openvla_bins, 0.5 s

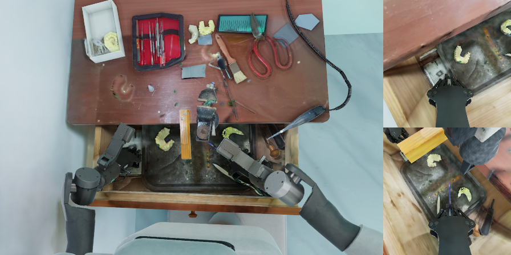R 118 92 1030, -37 -20 90, 56 -82 5, 6. L -173 75 1090, 34 -27 90, 87 46 -19, 9. Camera 952, -14 -16 -98

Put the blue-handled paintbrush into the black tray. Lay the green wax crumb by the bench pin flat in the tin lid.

128 133 160 131 120 118 0 121 134 155 117 122 117 22
